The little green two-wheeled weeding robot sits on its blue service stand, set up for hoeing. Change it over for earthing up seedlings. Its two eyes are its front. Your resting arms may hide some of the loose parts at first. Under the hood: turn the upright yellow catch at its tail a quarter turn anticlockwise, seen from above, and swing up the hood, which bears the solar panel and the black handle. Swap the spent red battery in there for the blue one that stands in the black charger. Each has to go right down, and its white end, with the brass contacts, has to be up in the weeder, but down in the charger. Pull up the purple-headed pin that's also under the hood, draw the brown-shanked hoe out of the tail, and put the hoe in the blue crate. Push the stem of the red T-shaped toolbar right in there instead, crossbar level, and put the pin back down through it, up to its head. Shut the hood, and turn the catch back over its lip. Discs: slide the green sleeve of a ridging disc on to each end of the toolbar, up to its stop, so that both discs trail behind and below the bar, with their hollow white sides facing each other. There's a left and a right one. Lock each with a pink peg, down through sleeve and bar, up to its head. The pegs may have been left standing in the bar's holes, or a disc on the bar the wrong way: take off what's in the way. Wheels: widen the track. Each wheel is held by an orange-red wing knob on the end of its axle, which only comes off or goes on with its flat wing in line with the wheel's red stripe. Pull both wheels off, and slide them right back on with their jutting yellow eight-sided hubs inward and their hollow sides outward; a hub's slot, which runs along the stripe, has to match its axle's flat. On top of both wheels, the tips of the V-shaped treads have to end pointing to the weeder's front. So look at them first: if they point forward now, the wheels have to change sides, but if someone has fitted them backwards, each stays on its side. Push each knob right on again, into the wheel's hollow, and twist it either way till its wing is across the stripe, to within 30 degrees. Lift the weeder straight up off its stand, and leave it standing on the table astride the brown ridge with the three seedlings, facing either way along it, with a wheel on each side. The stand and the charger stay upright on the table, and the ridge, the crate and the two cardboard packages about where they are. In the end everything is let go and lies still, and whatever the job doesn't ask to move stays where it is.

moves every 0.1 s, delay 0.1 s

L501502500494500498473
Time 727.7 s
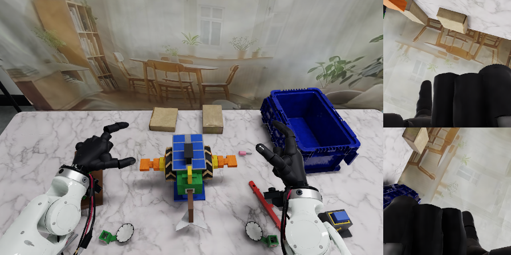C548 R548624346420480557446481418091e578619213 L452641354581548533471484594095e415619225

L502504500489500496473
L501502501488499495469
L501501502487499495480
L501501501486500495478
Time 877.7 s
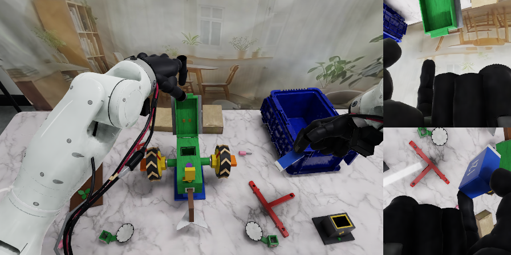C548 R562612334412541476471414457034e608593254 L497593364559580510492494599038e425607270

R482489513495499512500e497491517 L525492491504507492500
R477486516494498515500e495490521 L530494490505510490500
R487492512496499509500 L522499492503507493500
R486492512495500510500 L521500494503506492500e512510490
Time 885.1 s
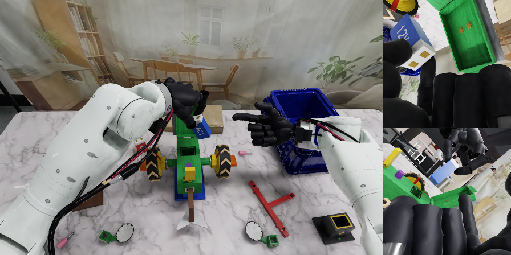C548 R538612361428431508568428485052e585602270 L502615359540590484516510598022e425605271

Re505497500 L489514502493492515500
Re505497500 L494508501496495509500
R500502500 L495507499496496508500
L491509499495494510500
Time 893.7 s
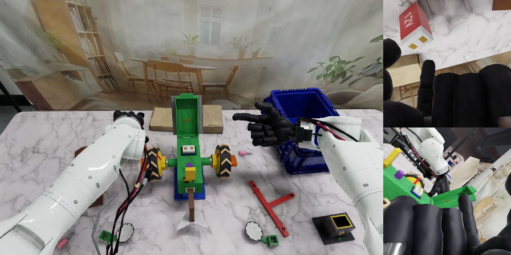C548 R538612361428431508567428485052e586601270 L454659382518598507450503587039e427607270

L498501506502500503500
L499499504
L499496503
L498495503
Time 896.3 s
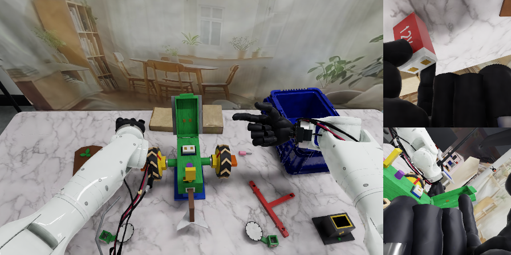C548 R538612361428431508567428485052e586601270 L453668384515598510450499587023e431608270

L500491500500500500504
L500483500
L500476502
L500475502
L500483502
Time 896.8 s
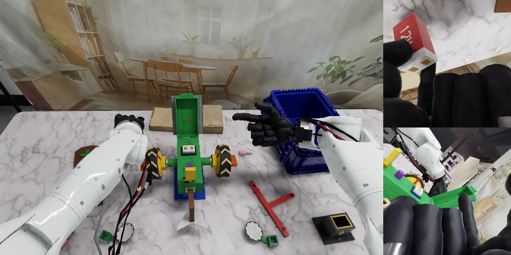C548 R538612361428431508567428485052e586601270 L453661383516598509450500587023e429608270

L499492502
L499498501
hold
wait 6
R497501494501503497490 L507488495500500496500
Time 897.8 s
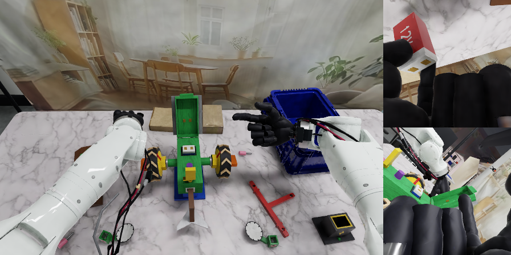C548 R538612361428431508567428485053e586603268 L453659384516598510450499587023e427607270

R495502487503506495490 L514476489499501493500
R494502481504506495500 L517470488500501491500
R494502481504506494500 L517469488500501491500
R494501482505506493500 L517470487499501490500
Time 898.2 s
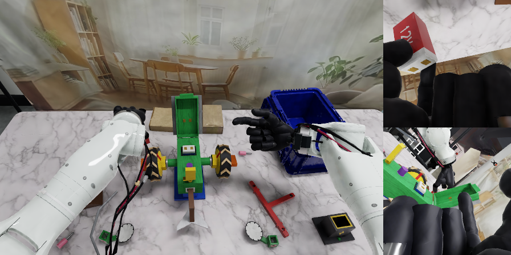C548 R536613356423437512559423476046e588608258 L459649379526596508452506587023e424608268

R494501482505507493500 L517470487500501490500
R494502482505507493500 L516470487500501491500
R493502482505507493500 L517471486499501490500
R493502483505507494500 L516472488499501490500
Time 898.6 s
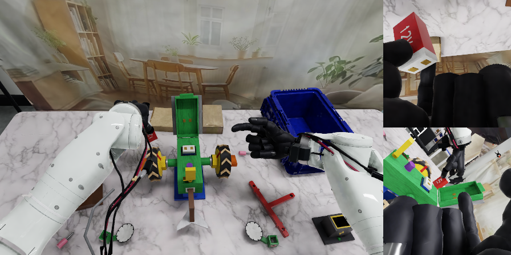C548 R534614350418445516547419464046e588613246 L467637374539592506454514588023e422608266

R493502482505508493500 L515473487498501490500
R493503481506509492500e499506466 L516473485497501489500
R494502483505506494500e501503472 L513477488498501491500
R493503481505506493500 L514478487497501490500
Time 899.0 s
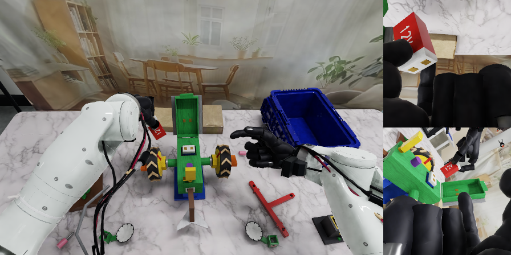C548 R531615343415452522535419453046e587617233 L473626369552586503458522588023e421608266

R493503481506509491500 L516476483495501487500
R493501484504506494500 L512481489497501491500
R493501484505507494500 L512483488497501490500
R494503482507511491500 L516482482494502486500
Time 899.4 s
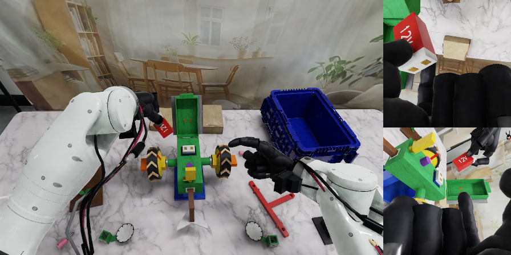C548 R530616338413460528519420444046e584618222 L479619363564577497464534587023e422609265

R490503477507511490500 L518480480492502485500
R490503477507510490500 L518483480492503485500
R490502480507510490500 L521487479492504485500
R491503482507511490500 L522491478492505486500
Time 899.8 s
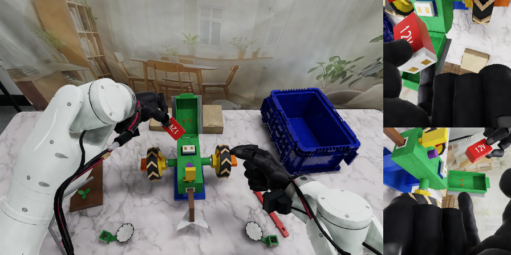C548 R527618330413470539496425434046e579618209 L487612354578561486477550583023e424610264

R492502487507510491500 L525496477492507487500
R493502490507510491500 L526499477492508487500
R496501495504506495500 L525504477492508488500
R496500496 L522506481494507490500
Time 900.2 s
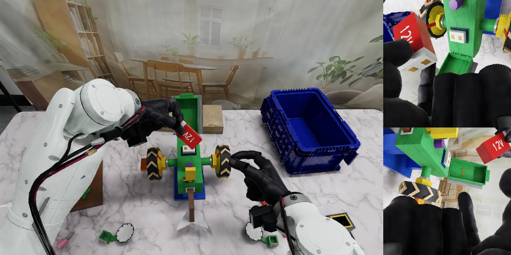C548 R525619327416477548478433429046e575616201 L497611345585543471496561579023e428613262

L519507484495506492500
L510504492497503496500
L508504494497502497500
L509503493497503496500
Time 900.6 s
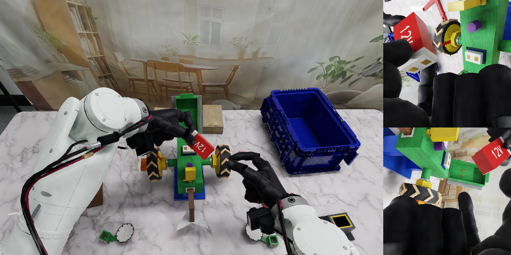C548 R525619326416477548478433429046e575616200 L503612341586536464505565576023e431615259

L510504492497504496500
L508503494498503496500
L507503494498502497500
L505503495498501497500
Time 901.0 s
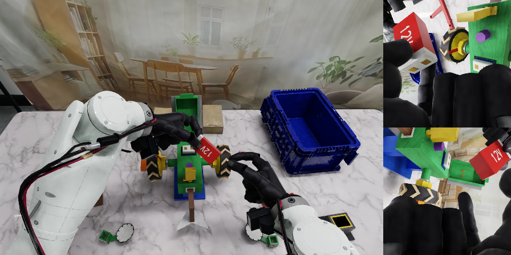C548 R525619326416476548478433429046e575616200 L506613338586530459511567574022e433616259

L506502495498502497500
L506503496498502498500
L505502497499501498500
L503501497
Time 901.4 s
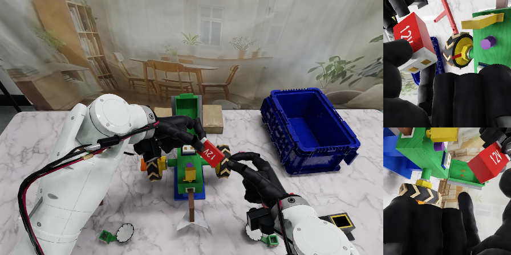C548 R525619326416476548478433429046e575616200 L508614336586527457515568572022e434617258

L501501499
hold
hold
R493500503
R488500504
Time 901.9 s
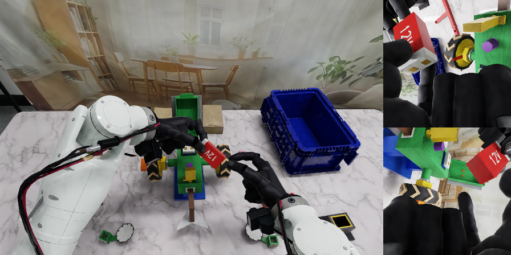C548 R525619327416477549477433429046e574617200 L508614336586527456515568572022e434617257

R486499504
R489499504
R491499503
R492500503
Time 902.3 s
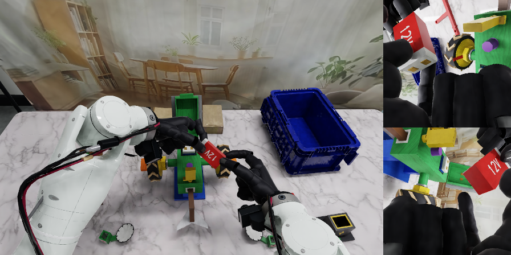C548 R521618328416476549478433429046e572618203 L508614336586526456516568572022e434617257

R492500503
R492500503
R492500503
R494500502500500500481
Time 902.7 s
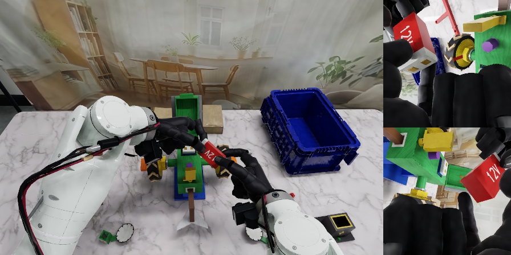C548 R518618329416476549478433429046e571619204 L508614336586526456516568572022e434617257

R497500501500500500481
R499500500500499500493
hold
hold
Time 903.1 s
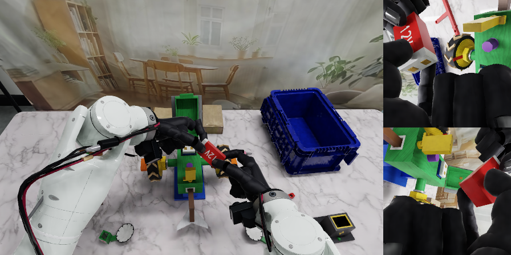C548 R517618329416476548478433429026e570619204 L508614336586526456516568572022e434617257

hold
R500500500500500500489
R500500500500500500489
R500500500500500500495
R500500500500500500495
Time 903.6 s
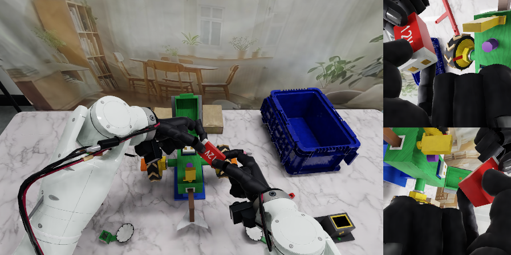C548 R517618329416476548478433429022e570619205 L508614336586526456515568572022e434617257

R500501500500500500495
R500501500500500500505
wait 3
L500500500500500500524
L500500500500500500524
L500500500500500500511
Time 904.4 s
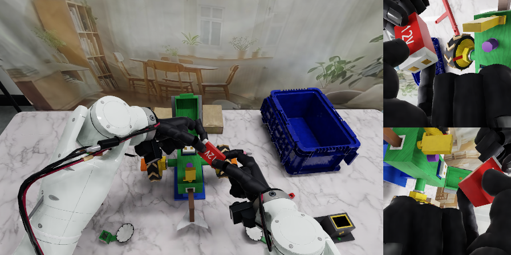C548 R517619329416476548478433429022e570619205 L508614336586526457515568572037e434617257

hold
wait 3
L494496505
L488493509
L483491514
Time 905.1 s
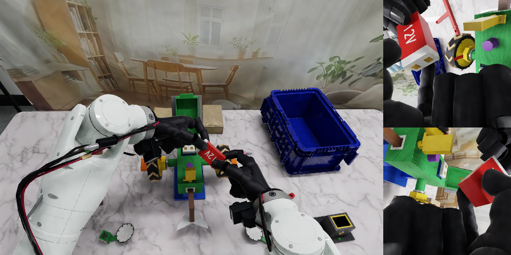C548 R517619329416476548478433429022e571619205 L507613337586526456516568572038e434616259

L483492514
R511495494499494495500 L489495509
R522491488497488490500 L496499504
R531488488498486487500
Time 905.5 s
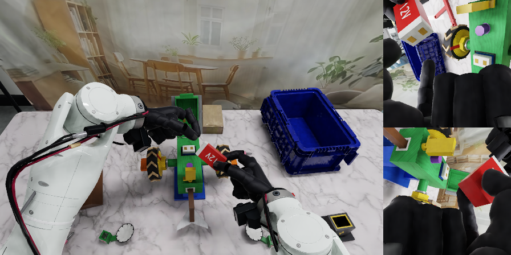C548 R521618326410483541481432429022e578616206 L502610341586526457516568572038e432615261

R530487488498486488500
R531488489498487488500
R530489489499487487500
R531493489499487487500
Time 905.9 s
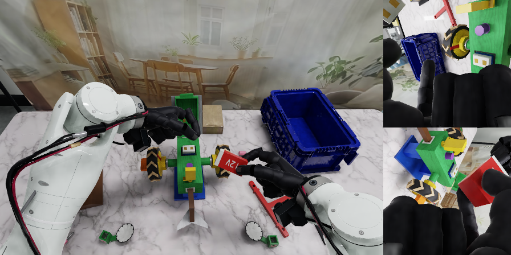C548 R532613321402501521484433427022e597607209 L502610341586526457516568572038e432615261

R531495490500487487500
R532499492501487487500
R531501492501487487500 Le495498502
R532503492501488487500 Le495498502
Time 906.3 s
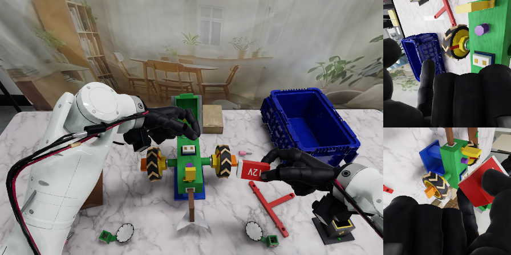C548 R543612316402518500488437424022e610595211 L503610340586526456516568572038e432614261

R532504493502488487500
R533506494502488486500
R532506494502488486500
R532507494503488487500
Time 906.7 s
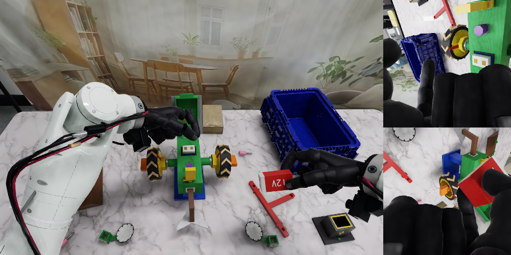C548 R555614313409537483491442419022e617586212 L502611341586527456515568572038e431614261

R532508494504489487500
R532510495504489487500
R531510495504488487500
R531510495504489487500
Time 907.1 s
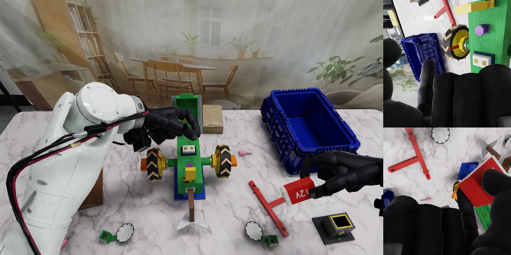C548 R567617311422555470497449414022e619581212 L502611341586526456516568572038e431614261

R530510495504489487500
R529511496505489487500
R528512497505490487500
R527512497505491487500
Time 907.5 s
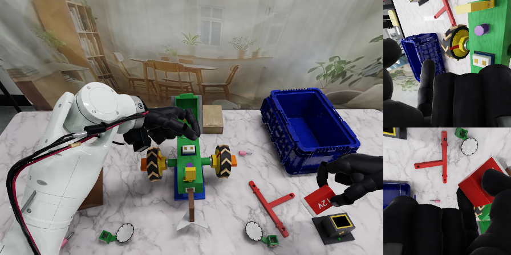C548 R579622309440571463502455410022e620579212 L502611341586526456516568572038e431614261

R526512498506491486500
R524512499507492487500
R522513499507492487500
R520514500507493487500
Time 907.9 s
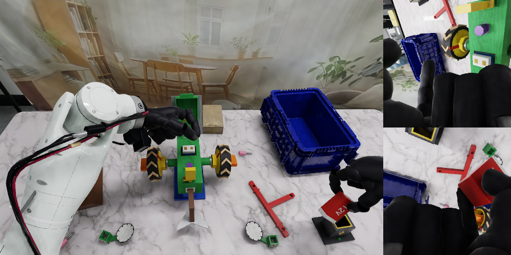C548 R589627308461585465506464407022e620579210 L502611341586526456516568572038e431614261

R519514500508493487500
R516515501509494487500
R515515502510495487500
R512516502510495488500
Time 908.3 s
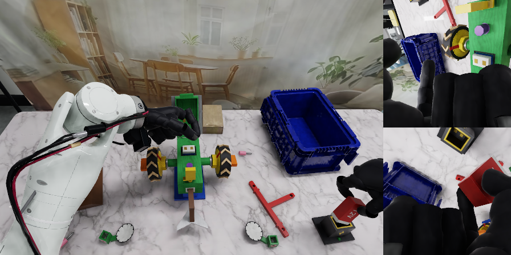C548 R597633310483595475509476403022e617582206 L502611341586526456516568572038e431614261

R510518503510496488500
R509519503511496487500
R509519503511496487500
R504513501506498494500
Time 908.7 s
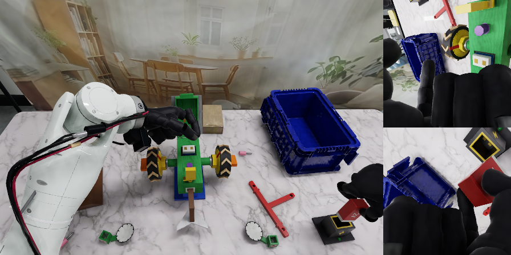C548 R602640312505600491512491401022e614585201 L502611341586526456516568572038e431614261

R503511501505498495500
R508512503507498492500
R506514500506498493500
R503509499503499496500
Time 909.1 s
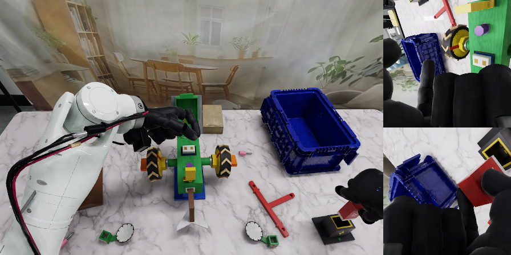C548 R604644313514599501515499401022e612586199 L502611341586526456516568572038e431614261

R502508499
R502508500501501499500
R503509500
R502508500501500499500
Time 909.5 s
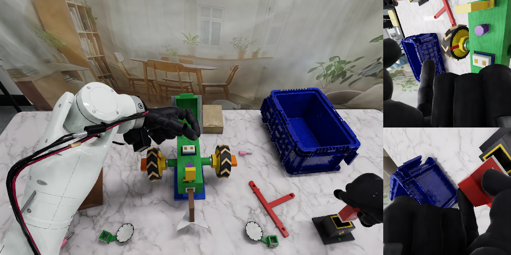C548 R605647313516599502515500401022e612586198 L502611341586526456516568572038e431614261

R502508501501500498500
R501508501
R501505500
R502501500
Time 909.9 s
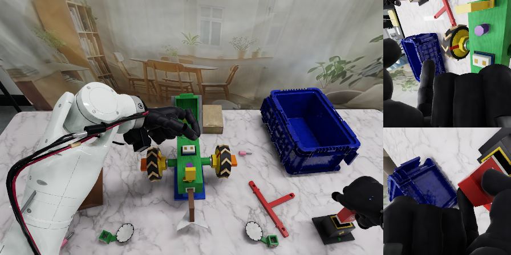C548 R605649313518598503515500401022e611587198 L502611341586526456516568572038e431614261

hold
hold
R500502500501500500500
R499504500
R499509498
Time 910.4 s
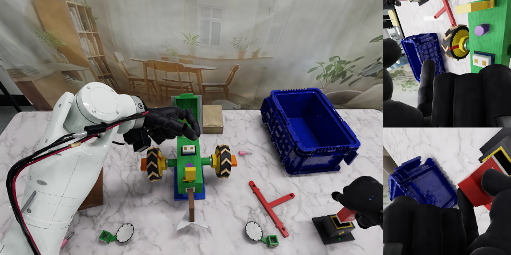C548 R605649314518598504515501401022e611587198 L502611341586526456516568572038e431614261

R499511499
R500511500
R500511500
R501515500
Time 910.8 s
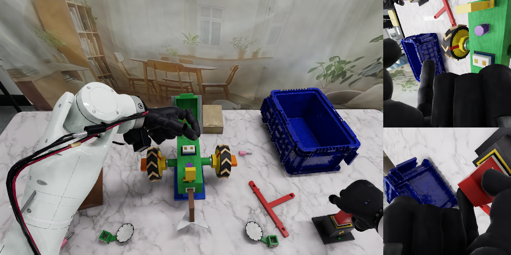C548 R605654313518598504515501401022e611587199 L502611341586526456516568572038e431614261

R500517500
R500511500
R500509500
R501509501
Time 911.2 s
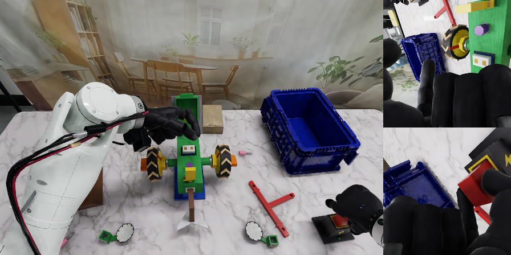C548 R605658313518598504515501401022e611589200 L502611341586526456516568572038e431614261

R501510500
R500509501
R500506501
R500506500
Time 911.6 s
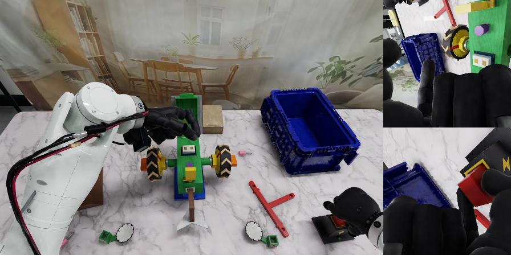C548 R605662313517598504515501401022e611589201 L502611341586526456516568572038e431614261

R501506500
R501508500
R500505501
R500503500
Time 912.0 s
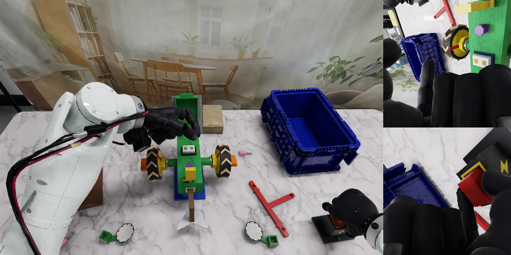C548 R605663314518598504515502401022e611590201 L502611341586526456516568572038e431614261

R500503498
R500503498
R500502498
R500502498
R500502498
R500502498
R500502498
R500502498
R500502498
R500502498
R500502498
R500502498500501500527
R500502498500501500527
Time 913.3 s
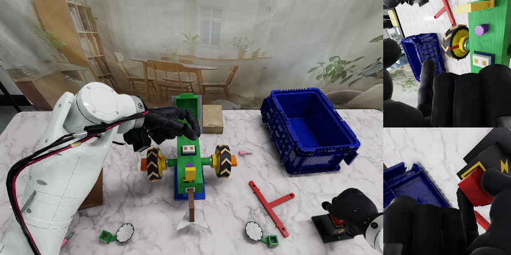C548 R605663314518598505515503401026e611590202 L502611341586526456516568572038e431614261

R499503497499500501515
R499504497499500501508
R499503497499500501507
R499503497499500500507
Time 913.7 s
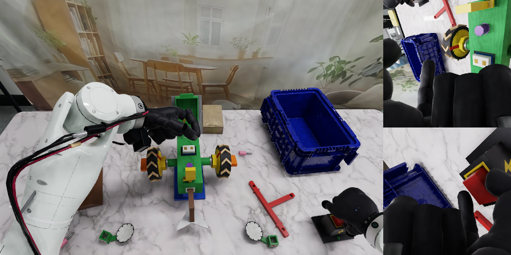C548 R605663314518598505515503401033e611590201 L502611341586526456516568572038e431614261

R496496497499500500507
R492488496499500500507
R490481497499500501505
R491476501
R496483503
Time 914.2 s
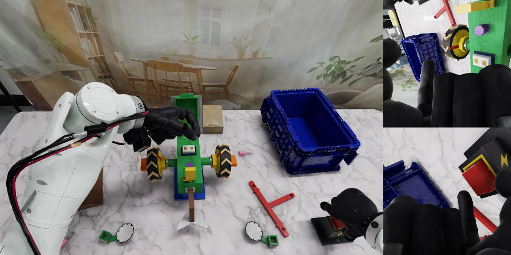C548 R601658312517599502514500401040e611589200 L502611341586526456516568572038e431614261

R499492503
R501496503
R501496503
R501496503
R501496503
R501497503
